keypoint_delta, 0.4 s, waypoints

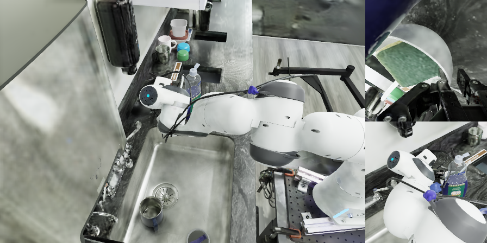R -70 800 853, 15 71 68, -85 44 -28, 21. Camera 992, 0 74 67, 100 0 0

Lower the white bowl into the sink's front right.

R500498500504496503496500501
